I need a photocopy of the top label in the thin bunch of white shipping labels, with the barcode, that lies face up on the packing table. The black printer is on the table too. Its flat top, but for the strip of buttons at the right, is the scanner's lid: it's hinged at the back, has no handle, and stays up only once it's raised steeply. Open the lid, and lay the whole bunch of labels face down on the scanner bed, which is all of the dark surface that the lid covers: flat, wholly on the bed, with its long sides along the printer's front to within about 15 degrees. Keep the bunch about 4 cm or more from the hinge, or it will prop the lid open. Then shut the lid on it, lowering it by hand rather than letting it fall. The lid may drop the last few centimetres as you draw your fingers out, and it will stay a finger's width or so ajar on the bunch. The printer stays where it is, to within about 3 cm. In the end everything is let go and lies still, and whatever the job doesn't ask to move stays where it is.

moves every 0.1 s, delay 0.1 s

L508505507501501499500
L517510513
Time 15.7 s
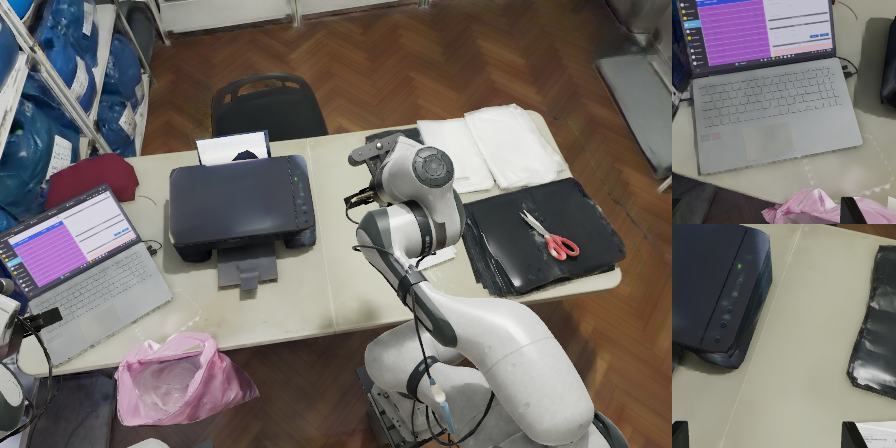C560 R513718397479588543590500544089e567670255 L343716318480587545591499541089e425670190

L534519526502502497500
L548525538504503496500
L556530545505504494500
L559533547505504494500
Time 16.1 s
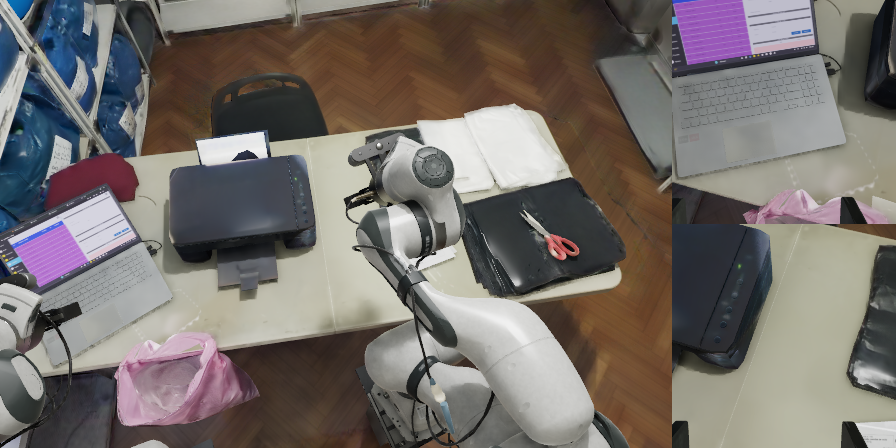C560 R513718397479588543590500544089e567670255 L352721324483587547592497539089e423669190

L559533547505503493500
L559533547505503493500
L559533547504503493500
L558533547504503493500
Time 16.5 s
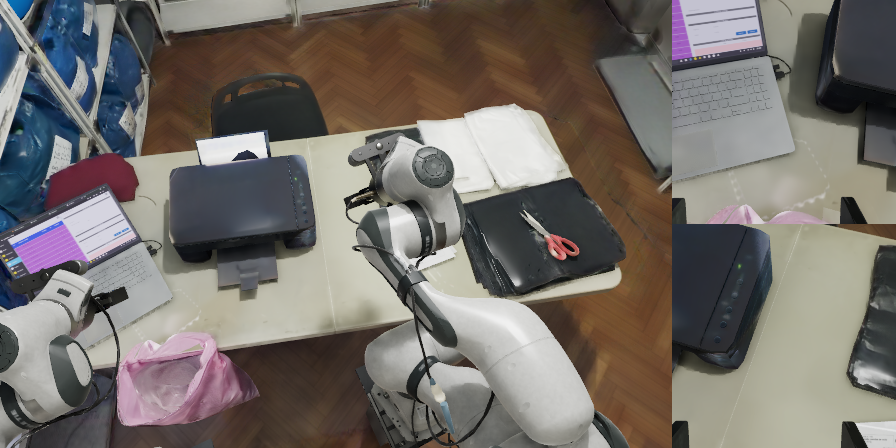C560 R513718397479588543590500544089e567670255 L369731337490585551594491534089e415663192

L559534548504503493500
L559534548504502493500
L559535548503502493500
L560535548503503493500
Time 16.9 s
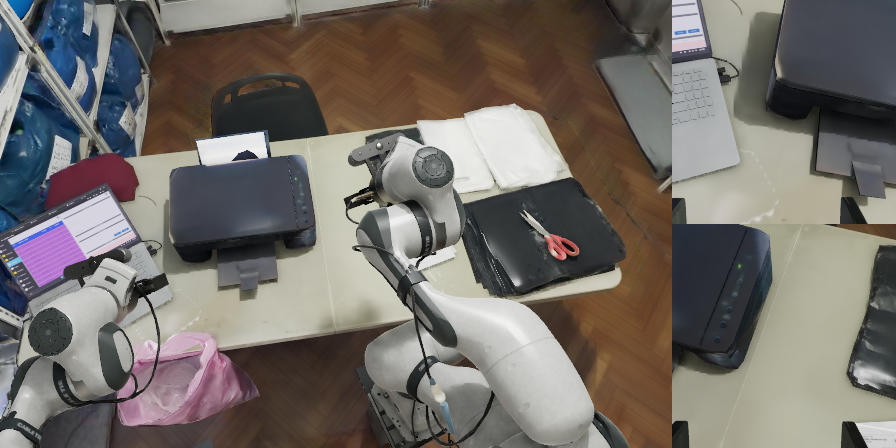C560 R513718397479588543590500544089e567670255 L386740349497583555594484529089e405653204

L560534551503503493500
L561533553503503492500
L562533554503503492500
L562534555503503492500
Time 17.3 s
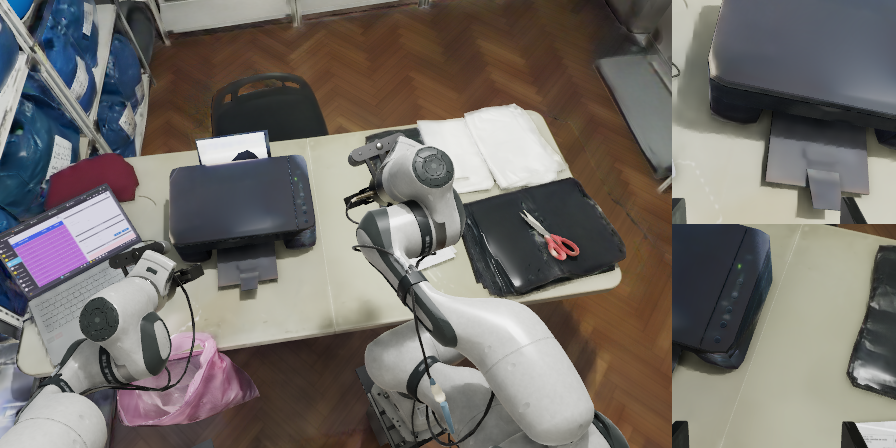C560 R513718397479588543590500544089e567670255 L402750361504581558595478524089e398644224

L560535556503502493500
L557536556503503494500
L555536557503503495500
L555535557504503495500
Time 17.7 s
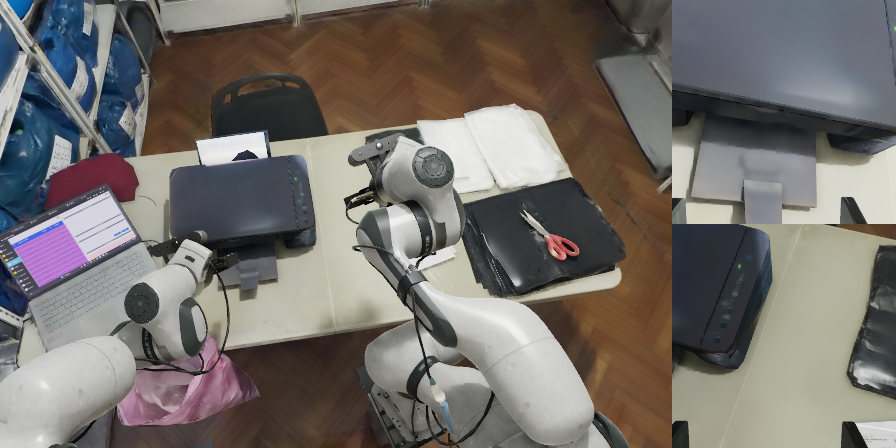C560 R513718397479588543590500544089e567670255 L421760373512580559594471519089e395642250

L548529551505502494500e525521574
L545527545504502493500e523522565
L531521533502500495500
L518511523502499497500
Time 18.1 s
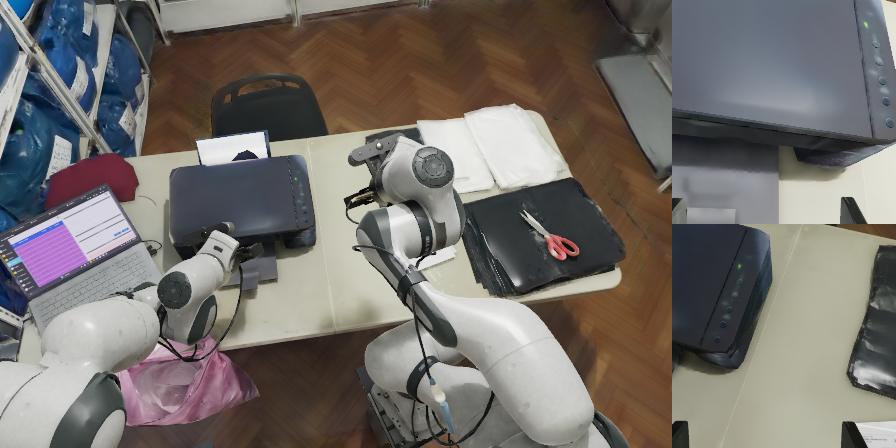C560 R513718397479588543590500544089e567670255 L433768385517577561594468515089e400646269

L509501515502499498500
L506494509502499498500
L504492506
L504492505
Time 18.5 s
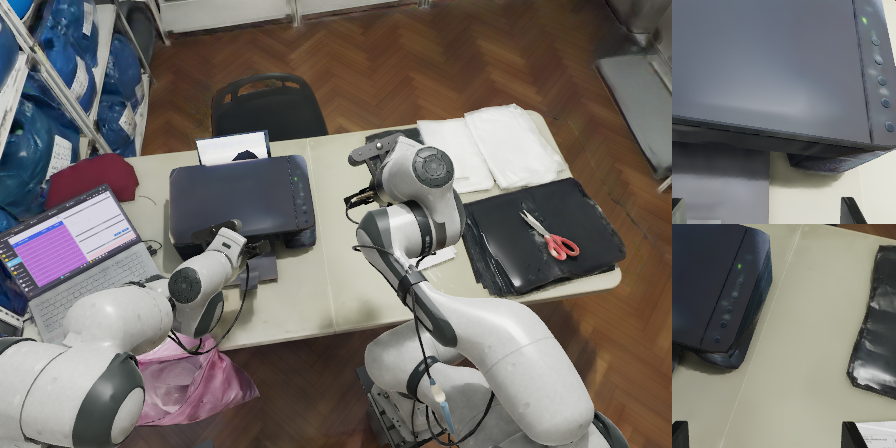C560 R513718397479588543590500544089e567670255 L436772388517577561593467515089e403648275

L503494503
L503496502
L501498500
hold
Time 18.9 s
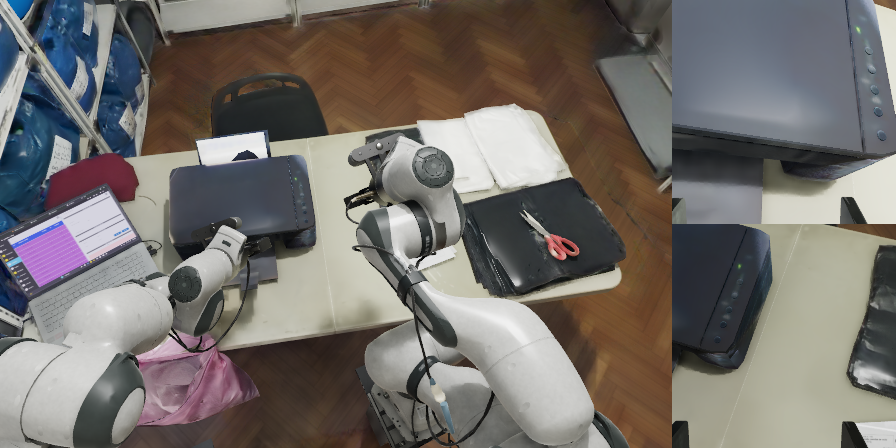C560 R513718397479588543590500544089e567670255 L437770390518576562593466515089e403648275

hold
hold
L489515502499498498500
L478531505499495495500
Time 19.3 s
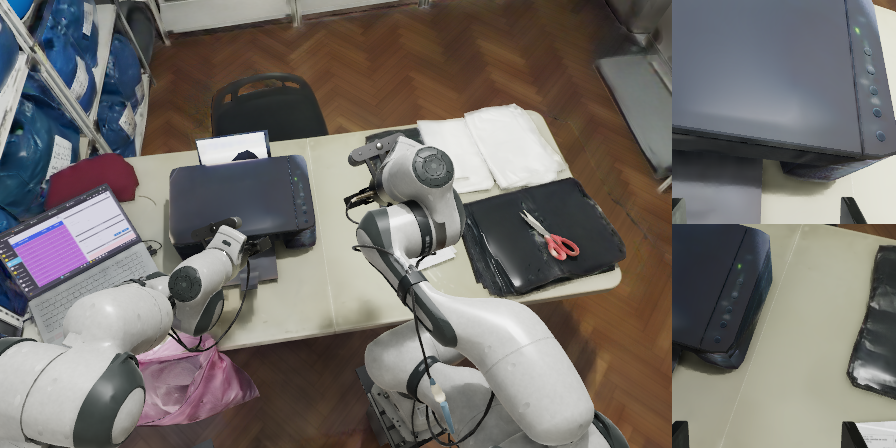C560 R513718397479588543590500544089e567670255 L437770390518576562592465516089e403649276

L467545508498493494500
L462556510498492493500
L464559512497492492500
L468559514498492492500
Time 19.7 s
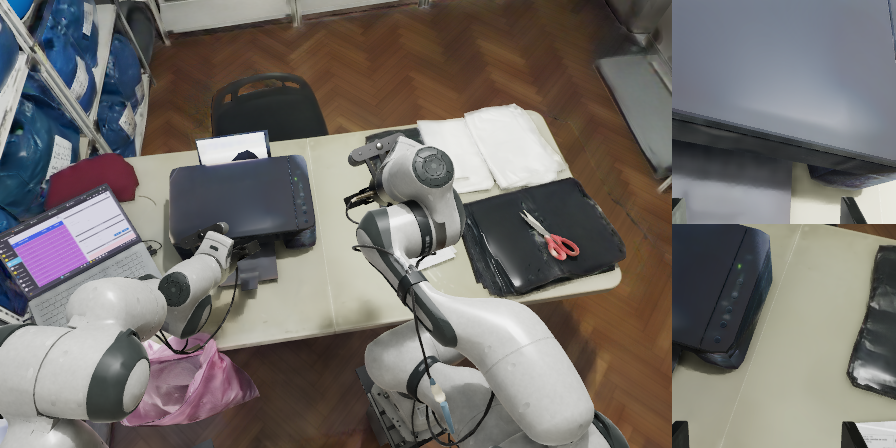C560 R513718397479588543590500544089e567670255 L427780390518576562589461522089e401653284

L474550519498493493500
L479543521499494493500
L488528523500496495500
L494515525500498496500
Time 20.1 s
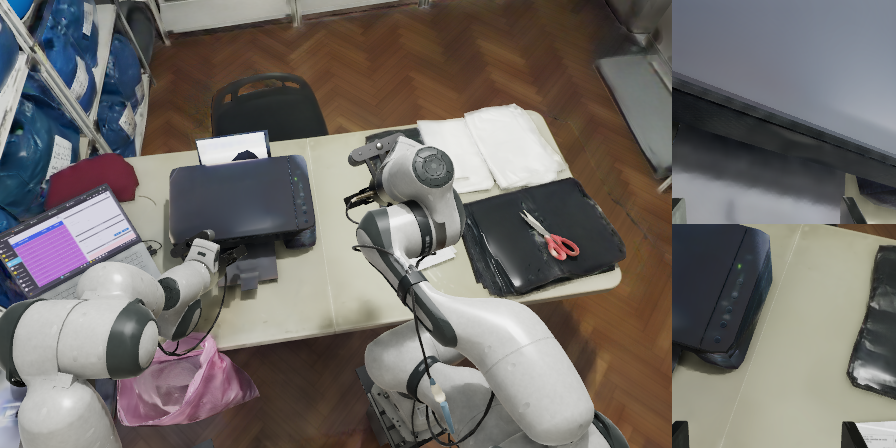C560 R513718397479588543590500544089e567670255 L417794393517577562585457530089e398661297

L499507522e484512514
L501502520
L499503516
L497504514
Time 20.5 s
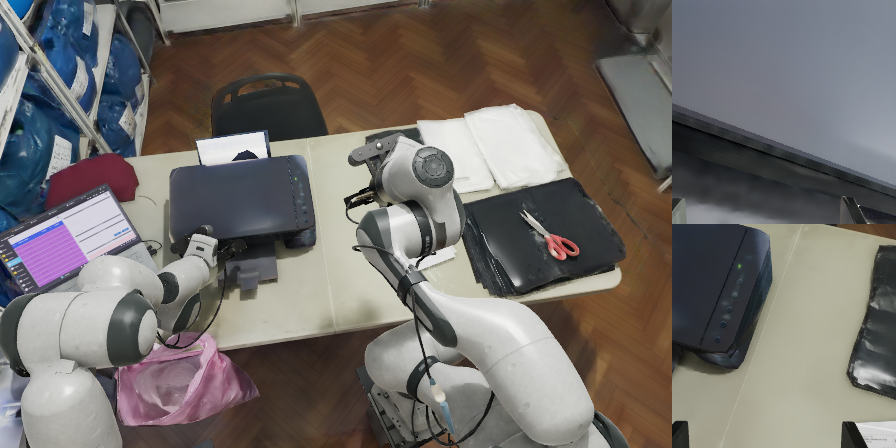C560 R513718397479588543590500544089e567670255 L417796399519576563583454531089e396665301

L498505509
L498506506
L499506504
L498506504
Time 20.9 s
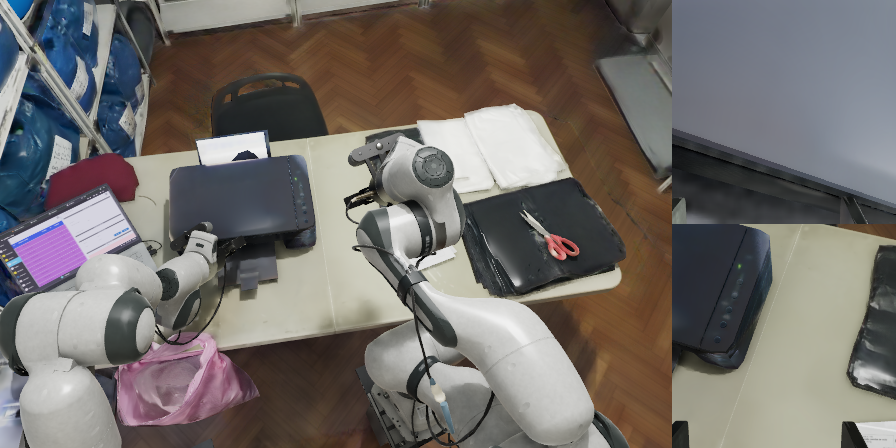C560 R513718397479588543590500544089e567670255 L417796401519575563583454531089e395666301

L498505504
L498505504
L498504504
L498503504
L498502504
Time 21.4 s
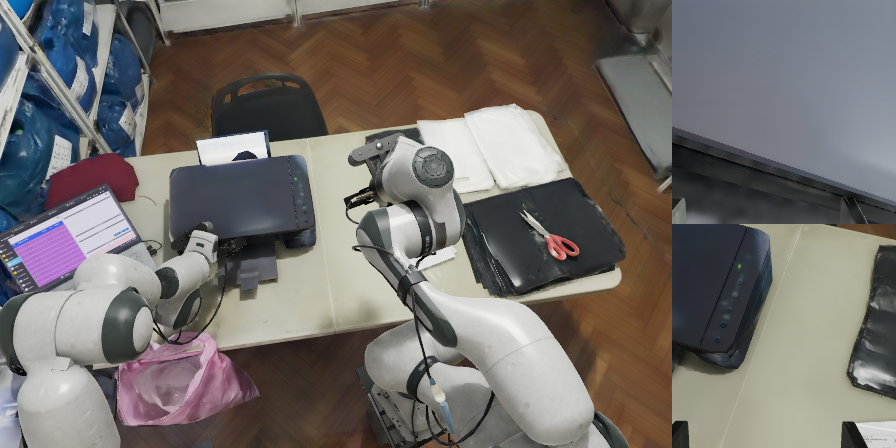C560 R513718397479588543590500544089e567670255 L417797401519576562583454531089e394666302

L498501504
L498501504
L498500504
L498500504
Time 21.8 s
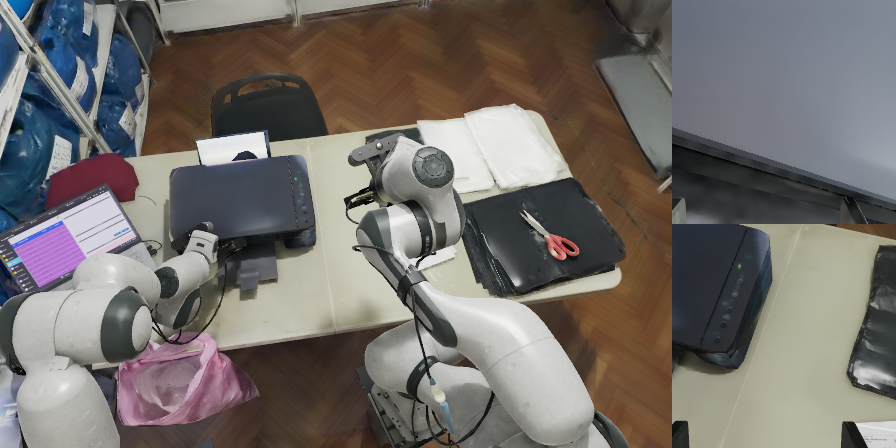C560 R513718397479588543590500544089e567670255 L417797401519576562584454530089e393666302

L498500504
L498500504
L498500504
L498500504
L498500504
L498497504
L498493504
L498487504
L498482505
L498475506
L498469506
L499463508
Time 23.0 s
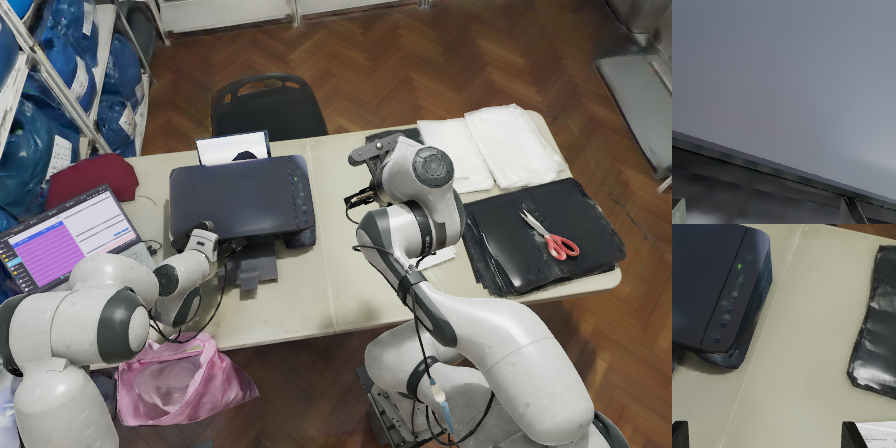C560 R513718397479588543590500544089e567670255 L417797401519578560584456530089e392665301

L499458509503498499500
L499456510504497498500
L499456511504496498500
L499460511504496497500
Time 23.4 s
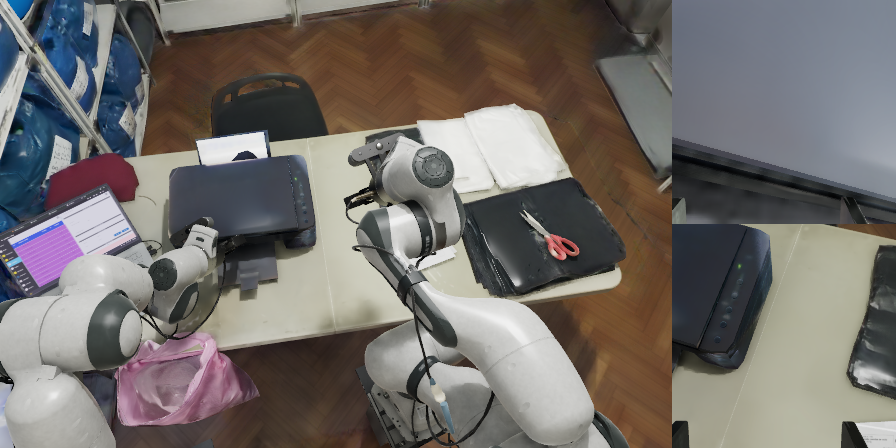C560 R513718397479588543590500544089e567670255 L416793401519579559586458529089e391663298

L499465511504496497500
L499472510504496497500
L499479509504495497500
L499483509504495496500
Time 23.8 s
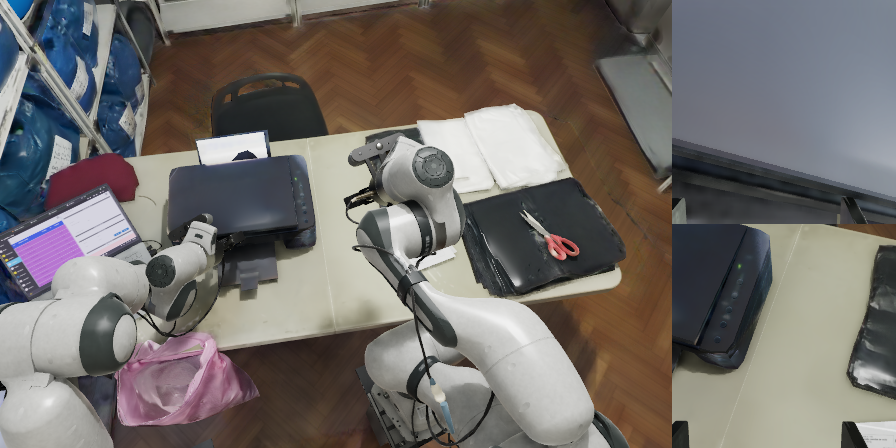C560 R513718397479588543590500544089e567670255 L416790401519579559586458529089e391661296

L499483509504495496500e499496495
L499483509504495496500
L499483509504496497500
L498483509504497498500
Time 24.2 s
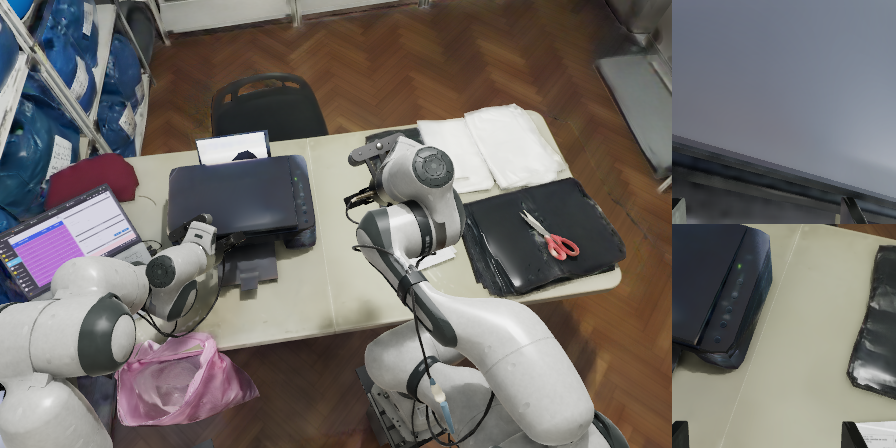C560 R513718397479588543590500544089e567670255 L417790401519579559585457530089e390660296

L498483509504497498500
L498484509504497498500
L498484509504497498500
L498484509504497498500
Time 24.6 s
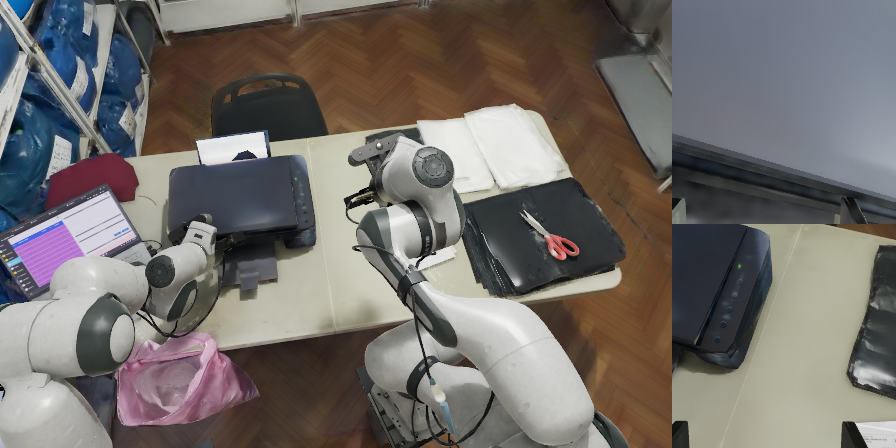C560 R513718397479588543590500544089e567670255 L417790401519579559585457530089e390660296

L498484509504497498500
L498484509504497498500
L498484509504497498500
L498484509504497498500
L498484509504497498500
R504505500499500500500 L498479509504498499500
R507511500498500499500 L498473510505499500500
R515521500496500498500 L496467512506503504500
R522529501495500497500 L494462515507508507500
R528535502495499496500 L494458518508512509500
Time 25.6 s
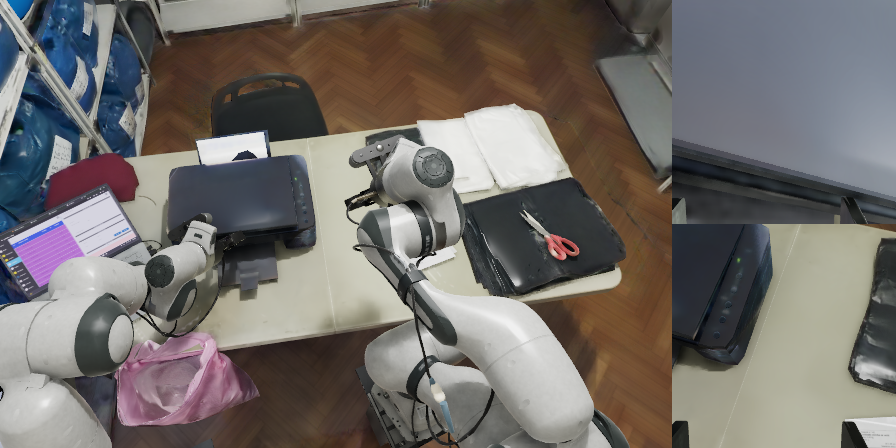C560 R514721397479589541590501543089e566669255 L416788401519578559587458527089e389660295

R530537502495499496500 L493457520508515509500
R530537503495499496495 L494457519509517507500
R529536503495499496495 L495457518509518504500
R529536504495499496494 L497454517508514499500
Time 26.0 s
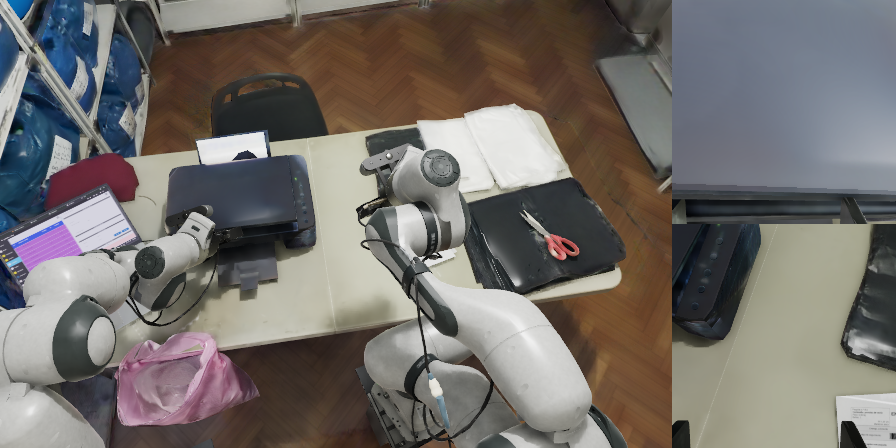C560 R521731396482592535590502543086e565667257 L415780405523577560593465509089e382658292

R529536504495499496500 L500455514505509495500
R528535504496499496500 L500453516502502491500
R527534504496499496500 L502451518500498488500
R522526504497498496500 L505460515499497488500
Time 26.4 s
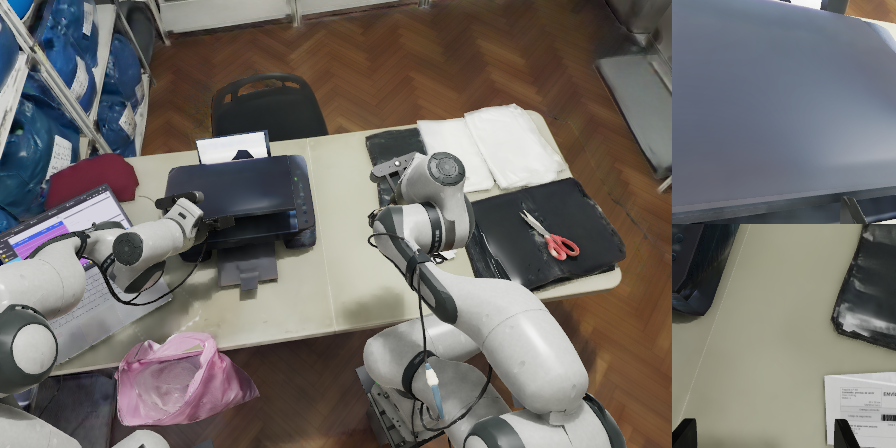C560 R528742396484594529590502543082e562663260 L413767409529574561593464500089e364659286

R522526504497498496500 L503464515497494486500e457518487
R523527504497498496500 L502469515494492485500e466517491
R520523504498499497500 L506478511493493487500
R522526503497499497500 L504476513492492487500
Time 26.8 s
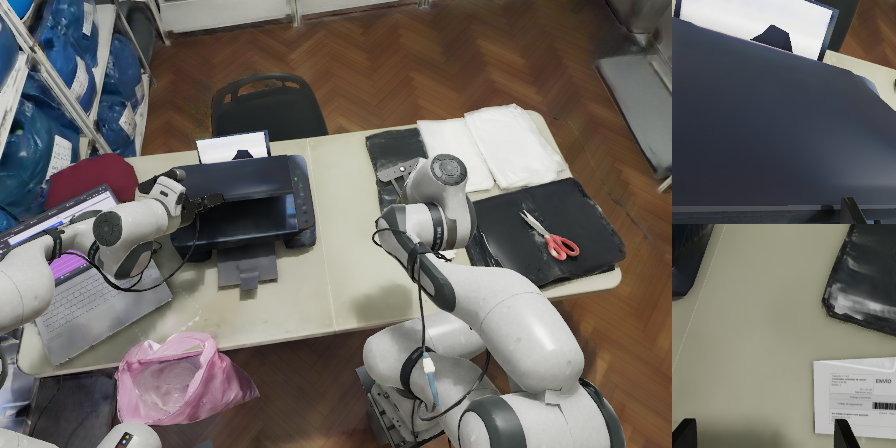C560 R533749397487596524590501544082e560659265 L409754415531572562588453510089e350663280

R524529503496499497500 L502475516490490486500
R521523502497499497500e499489518 L505482512491493489500
R523526503497499497494e499487522 L502482516491489492500
R524528503497498496494 L500484519489485495500
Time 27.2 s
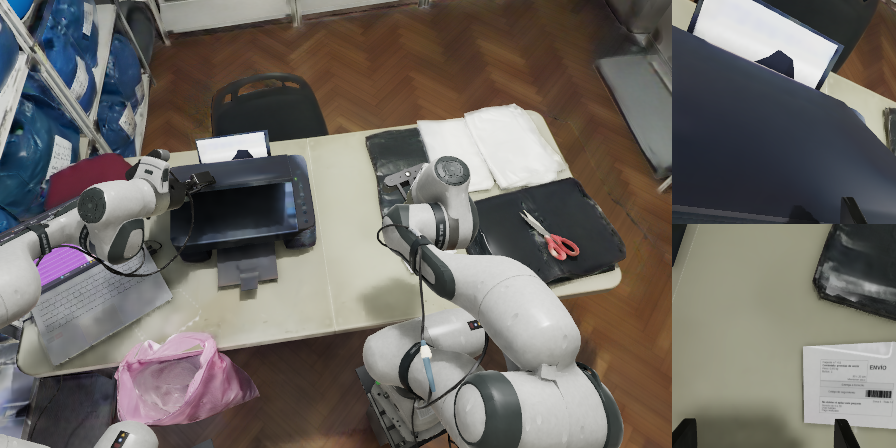C560 R539757397489597520590501543081e559654270 L405745421533573560580445523089e346666279

R525531503496498496495 L498482525488481499500
R526534503495498496500 L497479531487479503500
R522527503496499497500 L501483525490484505500
R522525504497499497500 L498482527492485509500
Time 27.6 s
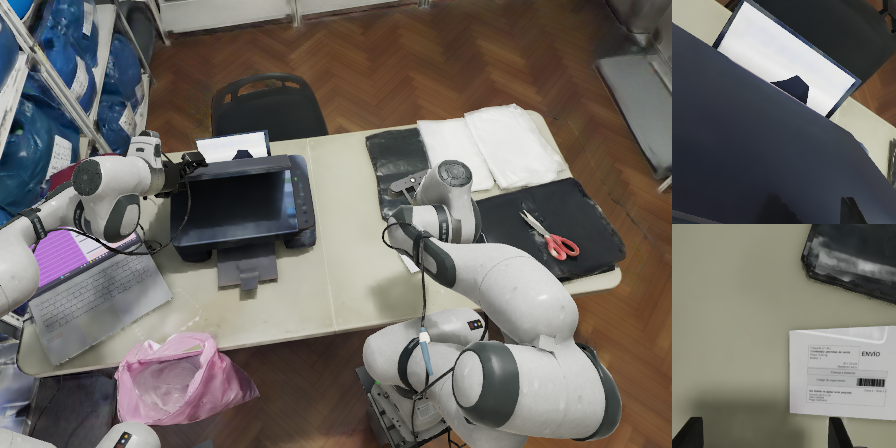C560 R544765397491598515590501544075e558651278 L401740428527578557572445541089e349666282

R524524505497499496500 L494481529492485512500e554483522
R524520505497498496500 L493484527493486512500e551487522
R525522505497498496500 L492481531493487514500
R526523506496498496500 L491480533493488516500
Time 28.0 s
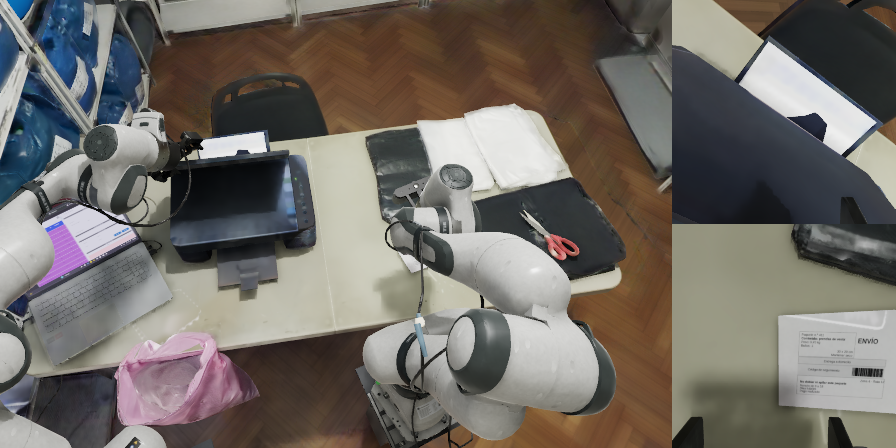C560 R548773396493599511590502544075e557647286 L397735437513584553570455555089e359664289

R525522506497499496500 L491482532494489516500
R523520506497499496495 L494485533495491515500
R521518506497498497495 L498490532496492513500
R518515506497498497500 L502496531496494511500
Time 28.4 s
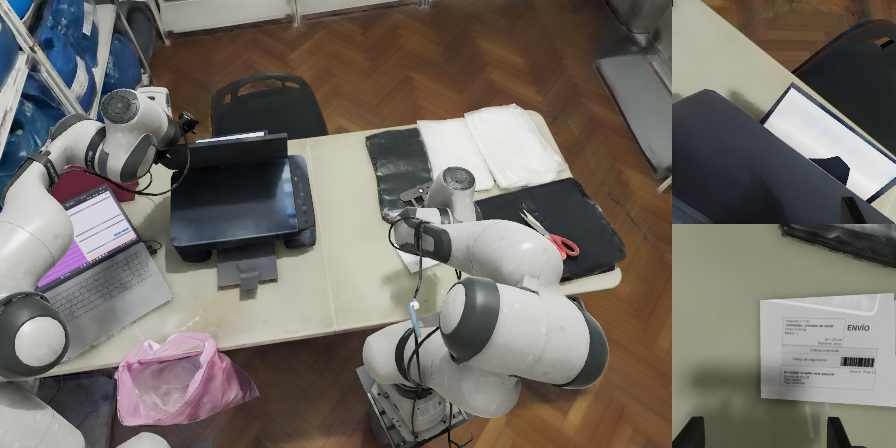C560 R553779396495600508590501544072e555644295 L390729445495588547570470565089e368666297

R515512507498498498500 L505500529497495509500
R512509507 L508502526498496507500
R510507507499498498500 L509503523499497506500
R507504506 L511503517500499504500
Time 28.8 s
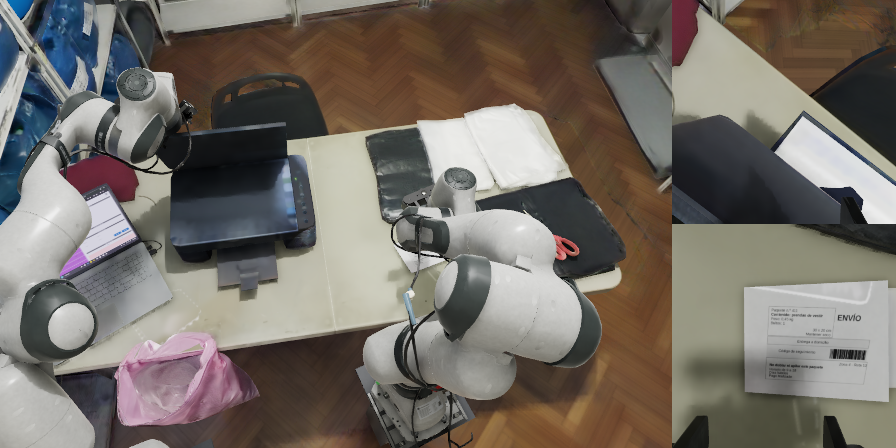C560 R557784396497600505590501544070e554643301 L387728451485589542568478570089e374672304

R507504506 L514504512
R507505506 L515504508
R508506506500499500500 L516504506
R509507505 L517504504500501503500
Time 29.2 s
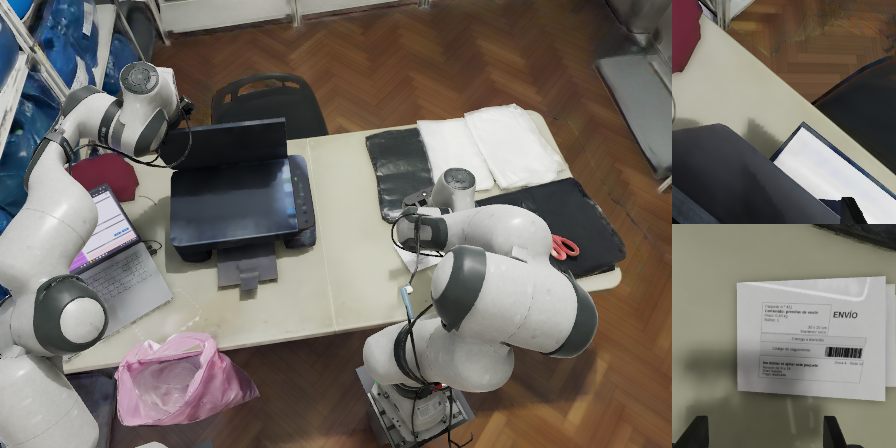C560 R558785396498600504590500544070e553643305 L386728454483589542567479571089e376675307

R507505506 L517504504500502503500
R505503506 L517504503
R503500506 L513502502
R502499506 L505501500
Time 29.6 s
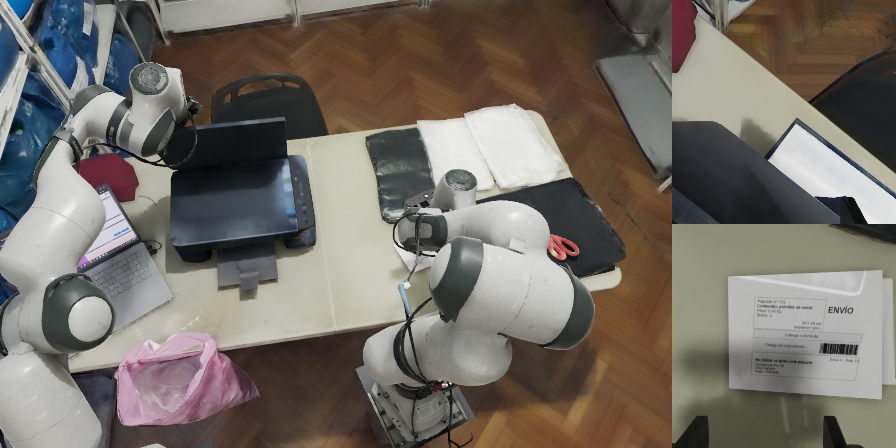C560 R560787396499600503589500545070e552642307 L390729455482589542568481570089e378676308

R501498506
R501498506 L496500499
R501499505 L497500499
R501499503 L498500499
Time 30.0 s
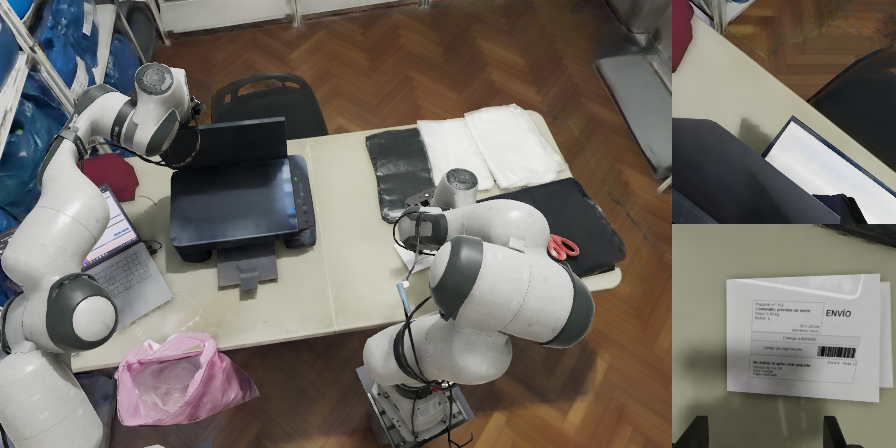C560 R560787397498600503589500545070e553642308 L391729455482589542569481570089e379676309

hold
hold
hold
hold
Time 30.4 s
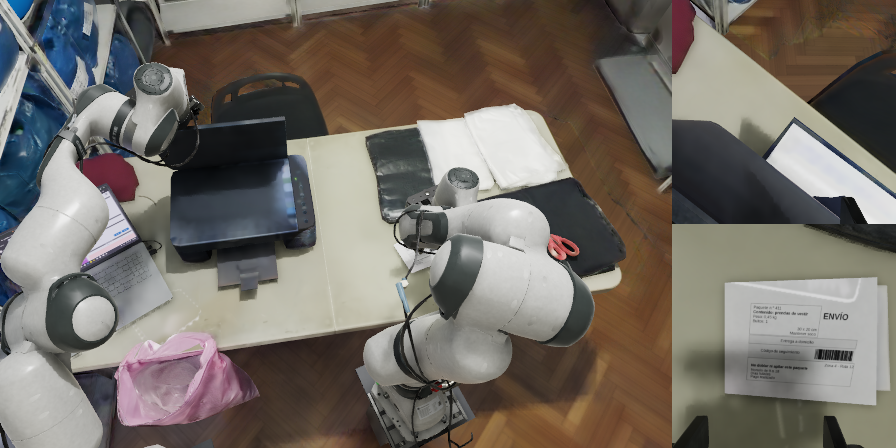C560 R561787398498600504589500545070e553642308 L390729455481589542568481570089e379676309

L502500498
L502500498
L502500498
R490514501499500499489 L502500498
R481528503499500499489 L502500498
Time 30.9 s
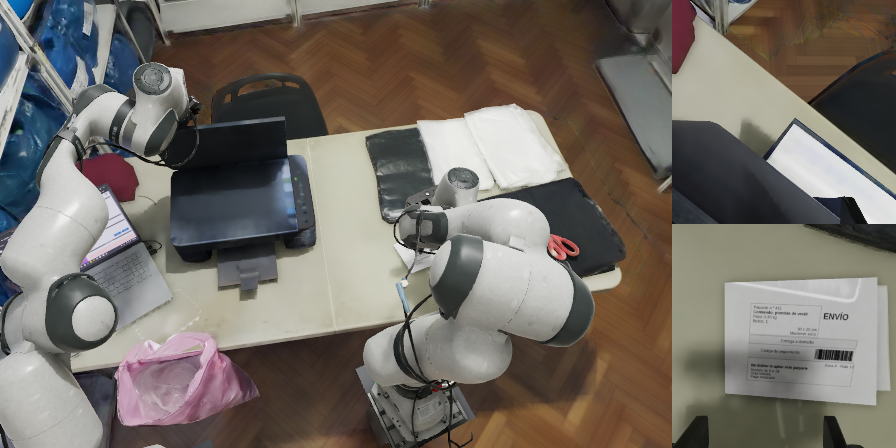C560 R560787398498600504589500545069e552642310 L390729455482589542568481570089e378676309

R474541504499500499481 L502501498
R472550503498499499490 L501501498
R474553502498499498481 L501501498
R478553502498499496490
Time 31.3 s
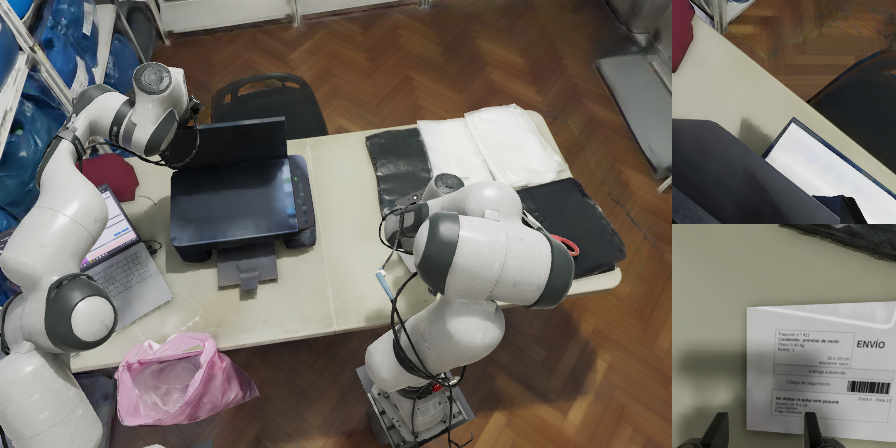C560 R551796400495600505589503545048e546643322 L390728455482589542568480570089e378676309

R488546502498499495490
R494540503498498495500
R500531504499498497500
R503524503
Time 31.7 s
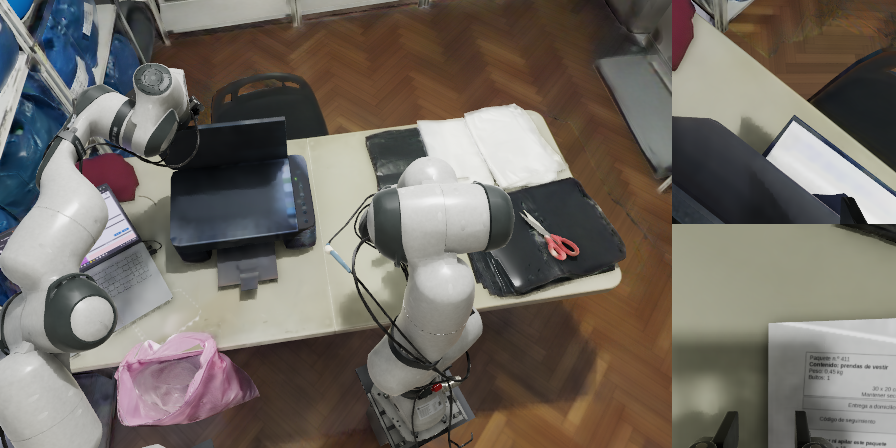C560 R545809400498600504589500545037e532647339 L390729455482589542568481570089e378676309

R504517503
R503512502
R501507502
R500504501
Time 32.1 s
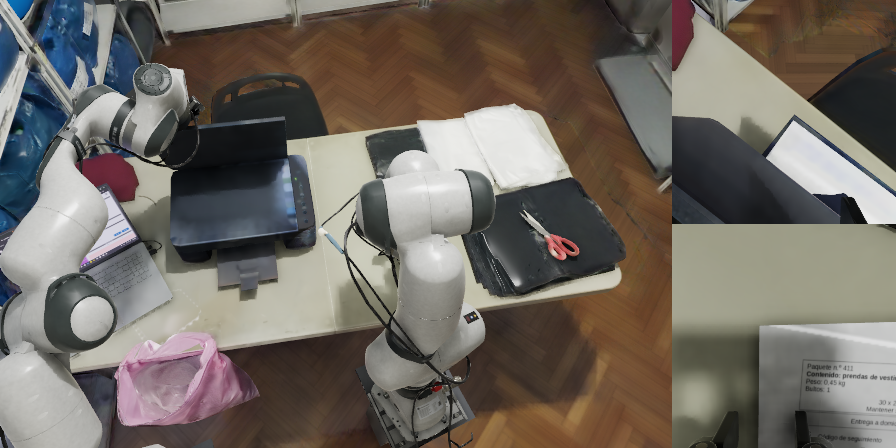C560 R547814401499600503589500546037e529650347 L390729455482589542568481570089e378676309

R499502501
hold
hold
hold
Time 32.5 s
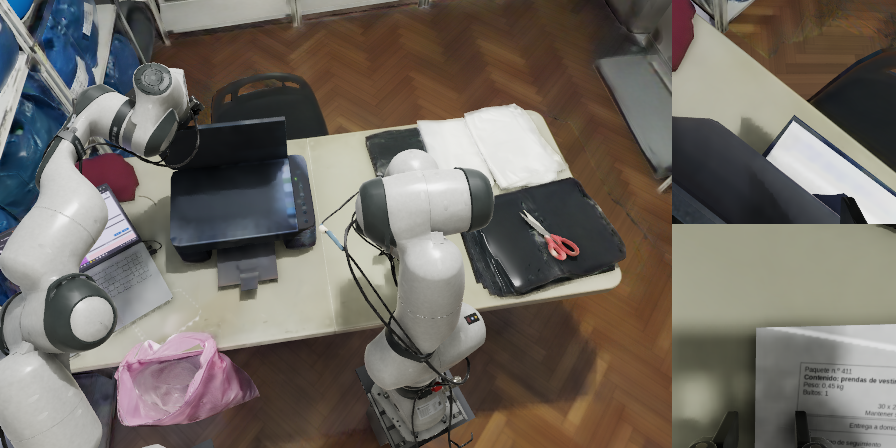C560 R547815401499600503589500546037e529651348 L390729455482589542568481570089e378676309

hold
hold
hold
hold
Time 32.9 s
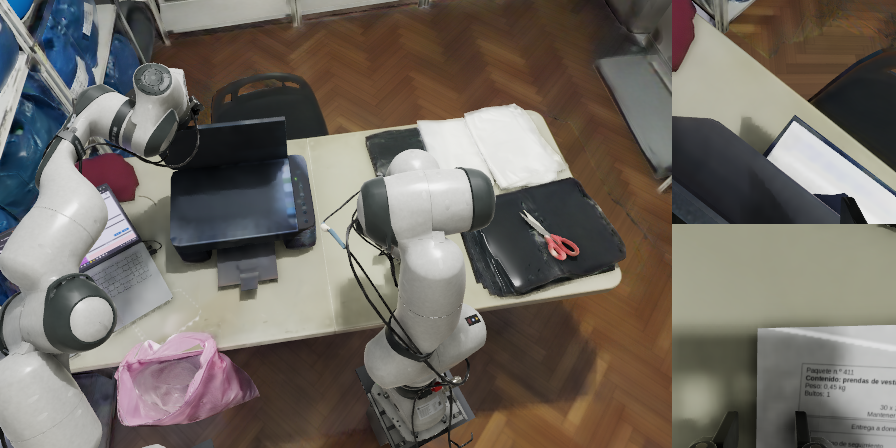C560 R547815401498600503589500546037e529651348 L390729455482589542568481570089e378676308

hold
hold
R499499500500500500462
R500499500500500500462
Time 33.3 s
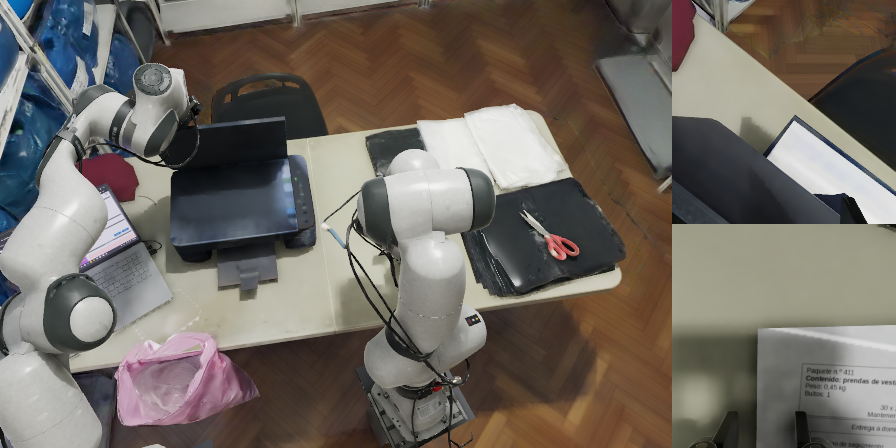C560 R546815401498600503589500546036e529651348 L390729455482589542568481570089e378676308

R500499500500500500465
R499499500500500500476
R499499499500500500485
R499499499500500500491
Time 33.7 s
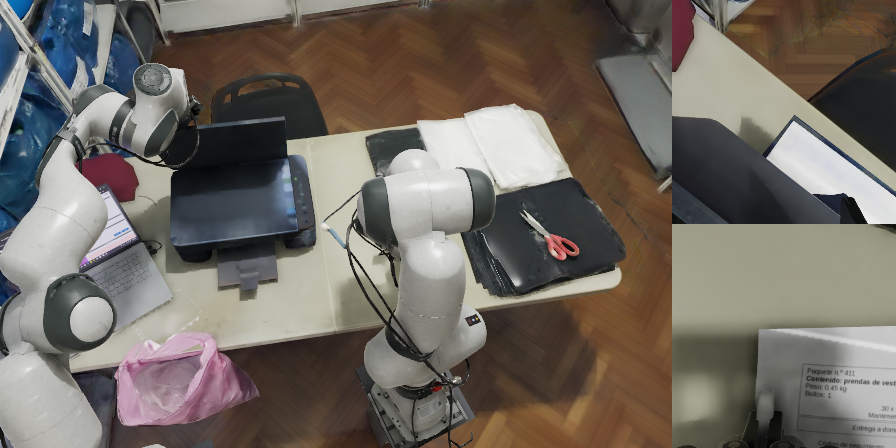C560 R547815401498600503589500546009e529651348 L390729455482589542568481570089e378676308

R499499499500500500491
R499499499500500500491
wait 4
R501492499
R502484499
R504471500498501502491
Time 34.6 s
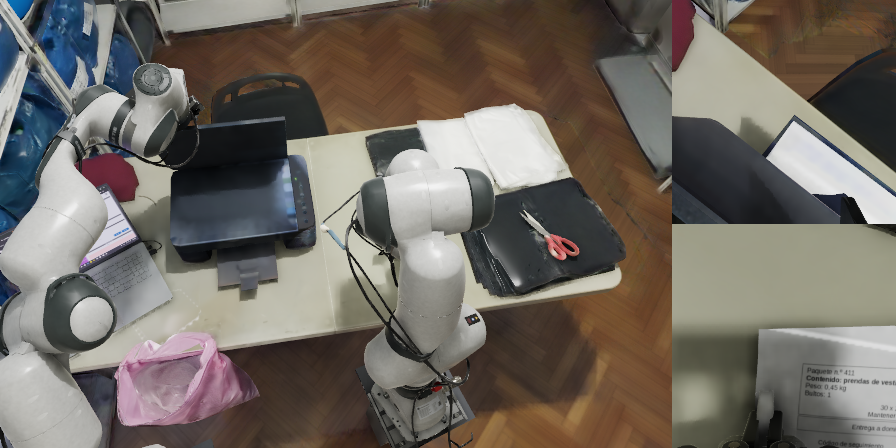C560 R547814402499600504589499546009e529650347 L390729455482589542568481570089e378676308

R503461499497501506491
R505453500496501510491
R507449500496501512491
R512448503495502513491
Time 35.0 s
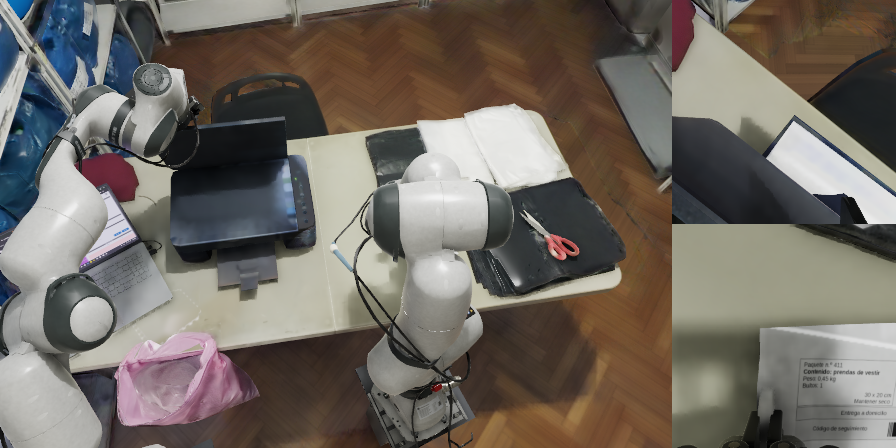C560 R550805404497600500588503547009e534646338 L390729455482589542568481570089e378676308

R516448508495502513491
R514462508497501509491
R511476506498500505491
R506490502
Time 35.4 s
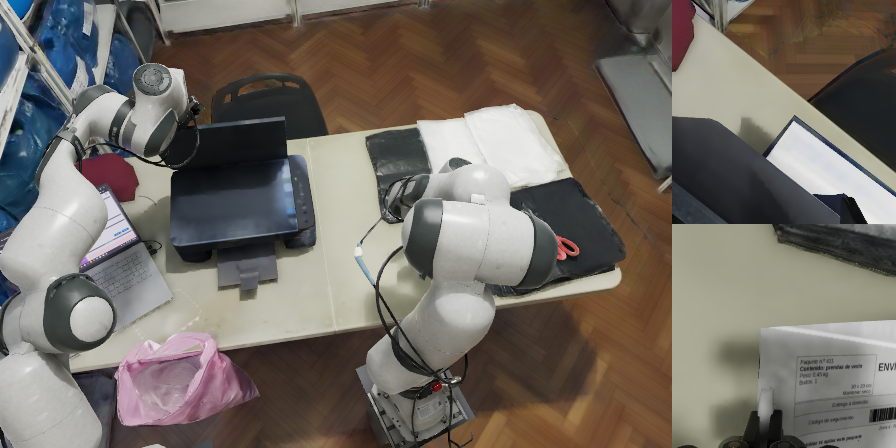C560 R553793405485599498589515544009e545643326 L390729455482589542568481570089e378676308

R503497499
R504499499
R504499500
R505498501
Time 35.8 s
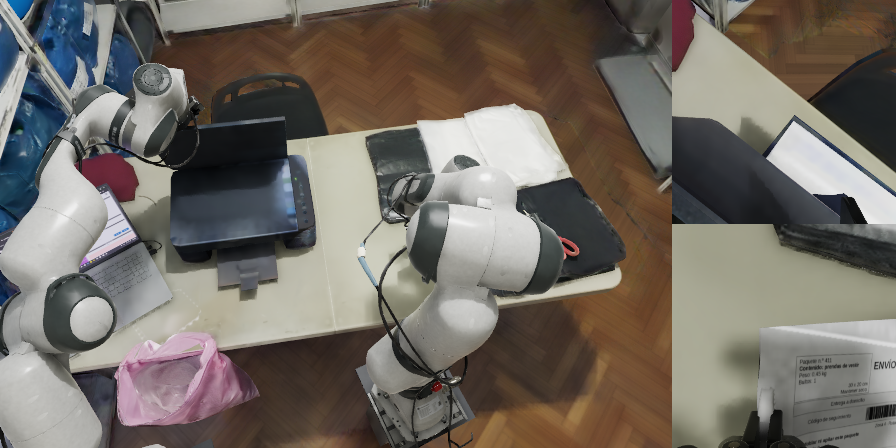C560 R553791405484599497588516544009e546643325 L390729455482589542568481570089e378676308

R505499501
R504500501
R503501500
R501501500
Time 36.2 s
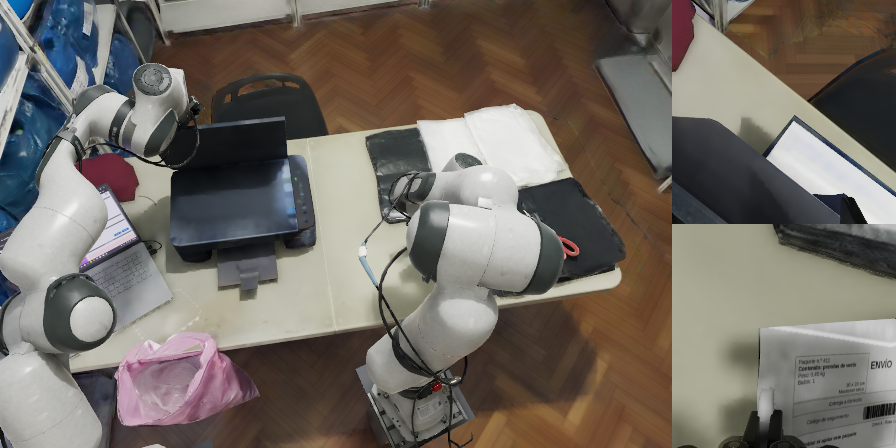C560 R554791405484599496588516545009e546643325 L390729455482589542568481570089e378676308

hold
hold
hold
hold
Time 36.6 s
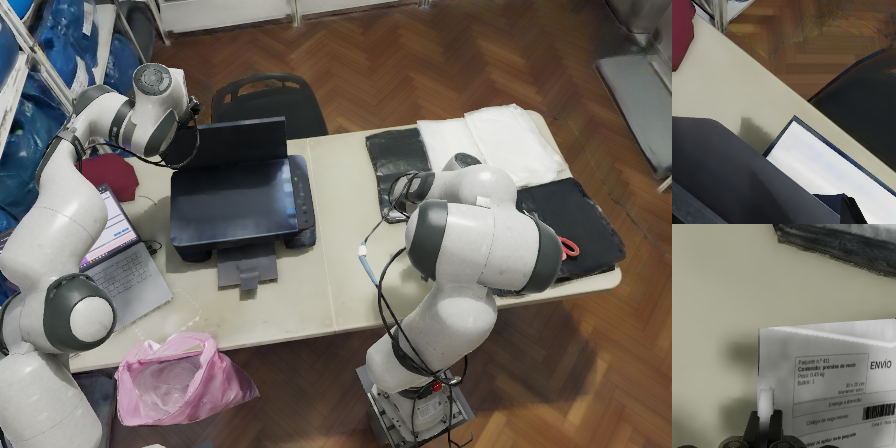C560 R555791405484599496588516546009e546643325 L390729455482589542568481570089e378676308

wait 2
R506493504499501502491
R513485507498501505491
R526476514497501508491
R536469520496501511491
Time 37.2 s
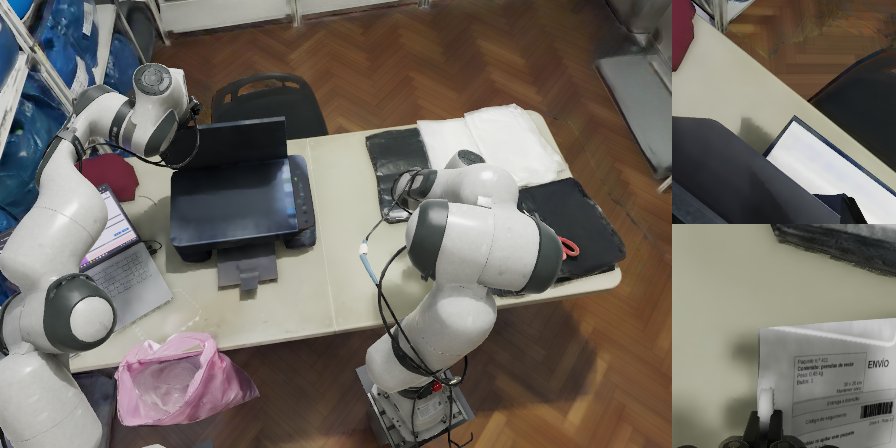C560 R556789406482598494587518545009e546643326 L390729455482589542568481570089e378676308

R544471525495501513491
R547475529495500513491
R546484530495500511491
R543492530495499509491
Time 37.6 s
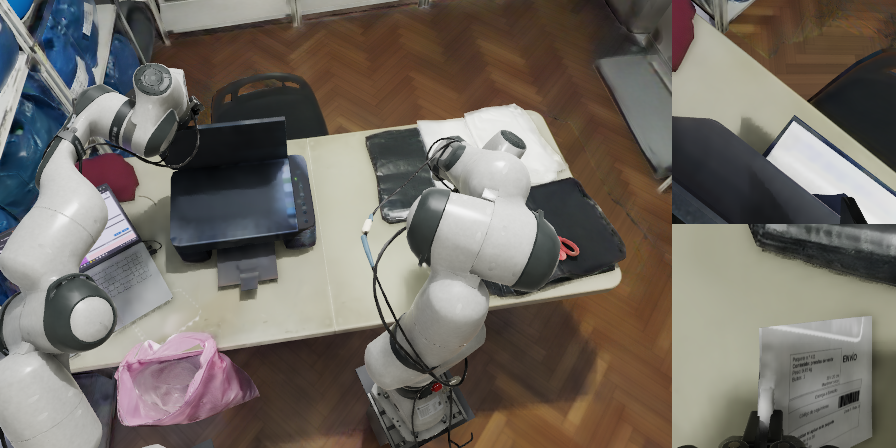C560 R569779411469595490585532543009e546644331 L390729455482589542568481570089e378676308

R532489525495499506491
R522482521496499504491
R506471516498500503491
R494461513501501503491
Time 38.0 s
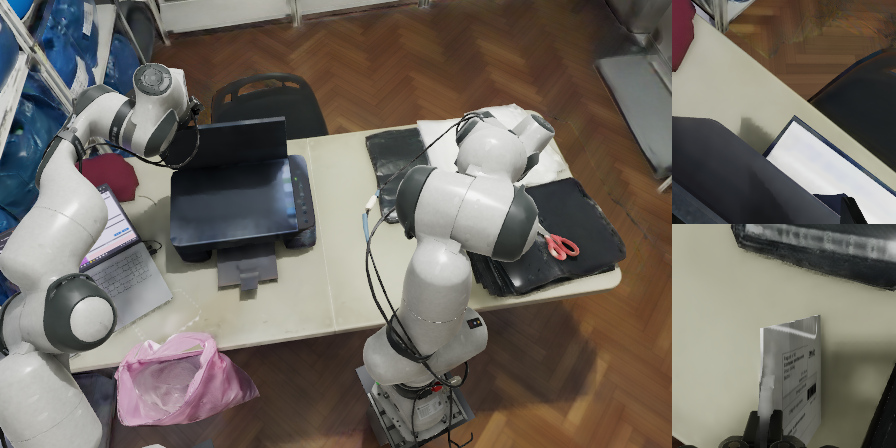C560 R579774416464592484582540541009e543648343 L390729455482589542568481570089e378676308

R475460510501504503491
R459461506501506504491
R440464504501508505491
R428469502501510505491
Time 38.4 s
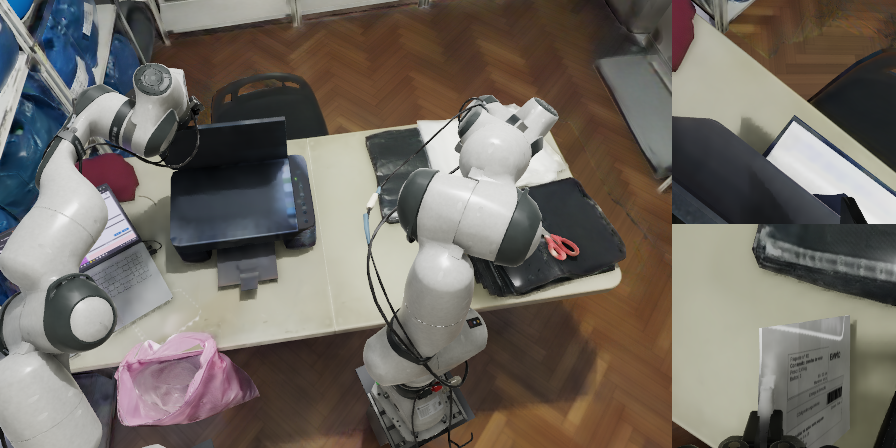C560 R574764420461591484582542538009e544647339 L390729455482589542568481570089e378676308

R420473499500511506491
R418475497500512506491
R419477497501512506491
R420478498502513506491
